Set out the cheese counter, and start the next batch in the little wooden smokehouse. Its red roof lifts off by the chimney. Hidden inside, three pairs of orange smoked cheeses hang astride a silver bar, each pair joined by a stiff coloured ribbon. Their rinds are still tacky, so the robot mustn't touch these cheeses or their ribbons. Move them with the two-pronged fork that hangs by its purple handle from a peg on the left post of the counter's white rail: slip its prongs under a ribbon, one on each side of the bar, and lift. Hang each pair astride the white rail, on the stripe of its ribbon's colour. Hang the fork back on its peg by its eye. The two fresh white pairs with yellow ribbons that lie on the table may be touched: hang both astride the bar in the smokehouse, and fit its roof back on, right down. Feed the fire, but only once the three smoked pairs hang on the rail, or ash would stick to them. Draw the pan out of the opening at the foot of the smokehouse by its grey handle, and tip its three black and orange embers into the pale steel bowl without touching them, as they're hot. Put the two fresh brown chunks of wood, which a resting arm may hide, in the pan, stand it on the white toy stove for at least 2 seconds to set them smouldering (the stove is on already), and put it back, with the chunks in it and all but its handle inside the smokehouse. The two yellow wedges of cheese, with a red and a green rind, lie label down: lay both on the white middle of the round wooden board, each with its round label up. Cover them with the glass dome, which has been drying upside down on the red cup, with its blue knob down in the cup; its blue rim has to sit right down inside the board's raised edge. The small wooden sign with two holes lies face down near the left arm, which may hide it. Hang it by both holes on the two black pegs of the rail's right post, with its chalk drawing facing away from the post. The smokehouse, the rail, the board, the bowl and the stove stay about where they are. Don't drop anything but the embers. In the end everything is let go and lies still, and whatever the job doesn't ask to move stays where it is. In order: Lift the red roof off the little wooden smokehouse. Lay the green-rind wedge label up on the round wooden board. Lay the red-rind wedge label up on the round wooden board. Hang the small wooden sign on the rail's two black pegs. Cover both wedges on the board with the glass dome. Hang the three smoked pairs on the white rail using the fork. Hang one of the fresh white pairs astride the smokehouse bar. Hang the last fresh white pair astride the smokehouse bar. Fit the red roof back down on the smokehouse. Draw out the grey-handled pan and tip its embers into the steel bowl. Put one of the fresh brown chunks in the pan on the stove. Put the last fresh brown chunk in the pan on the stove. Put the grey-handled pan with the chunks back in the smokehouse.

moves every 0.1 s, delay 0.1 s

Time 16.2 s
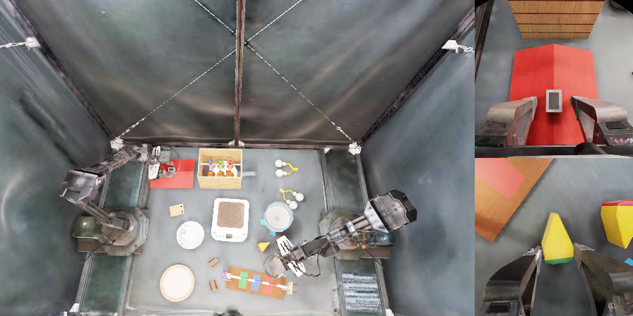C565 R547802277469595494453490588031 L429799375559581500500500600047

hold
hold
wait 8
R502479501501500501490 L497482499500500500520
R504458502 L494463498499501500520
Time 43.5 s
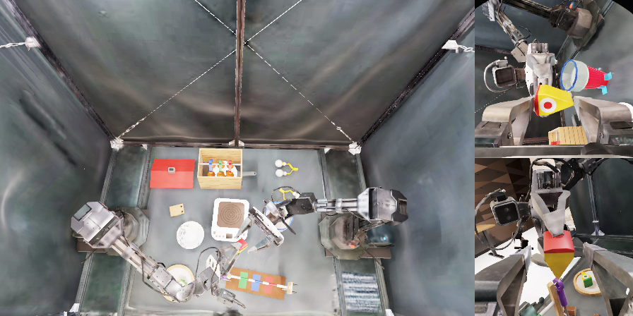C565 R509734283423484439437525573054 L506737281577530556510407536051

R516509517501502496500 L470500479496501505490
R508512515503504492500 L469508479494502509490
R501517510504505488500 L468519485491501513490
R498516505504504488500 L474518490492500511490
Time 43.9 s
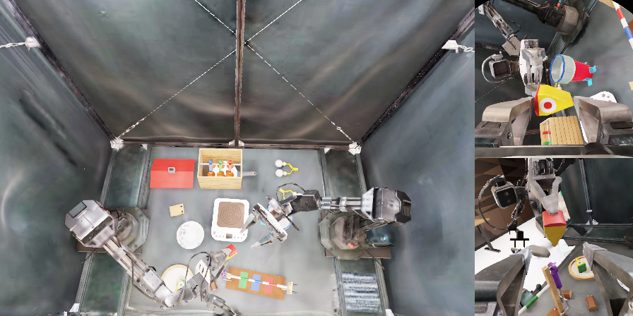C565 R512739288419492441442528576054 L496740276574540554518411542051

R496517505504504487500 L474520490491500512490
R494519504505505486500 L471523488490501514490
R494514502505504489500 L475520489492502512490
R492511501505504490500 L474521488491502512490
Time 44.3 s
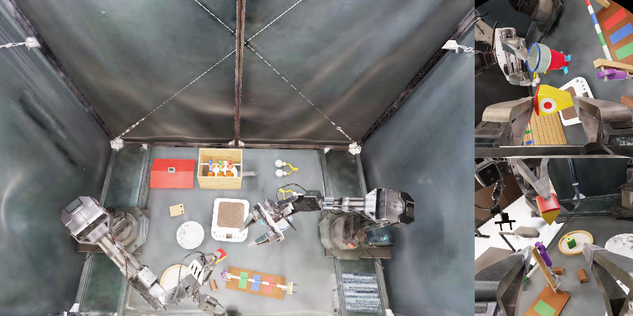C565 R510748290416510446452534581054 L487747274566557549530420552051

R490512502506505488500 L472524488490501514490
R492509502505504490500 L476520489491501512490
R495500501503502496500 L475521488491502512490
R496492500 L471524487490502514490
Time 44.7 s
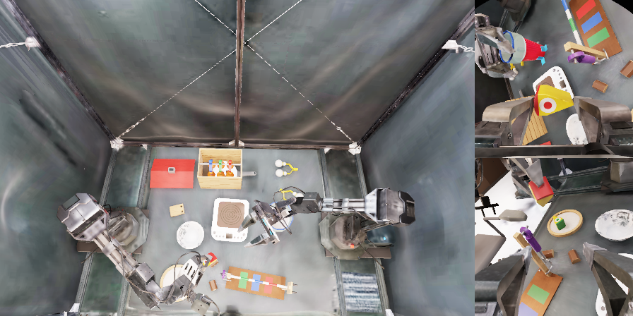C565 R508754291416526452462536585054 L479755271556571543540432561051

R497489500 L476521488491502512490
R497490499 L474522487491502512490
R497489499 L471525487489502514490
R497489499 L476521488491502512490
